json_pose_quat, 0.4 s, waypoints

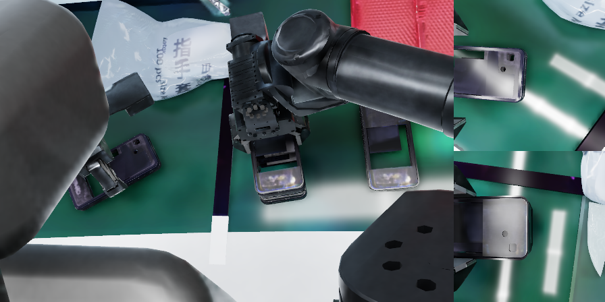R 346 -60 60, 0 0 -100, 18 -98 0, 73. L 308 214 41, -1 1 -100, -83 -56 0, 94. Camera 4 -192 879, 36 23 -91, 8 -97 -21
{"right": {"position": [0.346, -0.060, 0.060], "rotation": [0.000, -0.996, -0.091, 0.000], "gripper": 0.073}, "left": {"position": [0.308, 0.214, 0.041], "rotation": [0.002, -0.882, 0.471, 0.006], "gripper": 0.094}}

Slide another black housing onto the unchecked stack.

{"right": {"position": [0.348, -0.071, 0.073], "rotation": [0.001, -0.996, -0.088, 0.003], "gripper": 0.060}, "left": {"position": [0.318, 0.161, 0.069], "rotation": [0.001, -0.929, 0.371, 0.002]}}
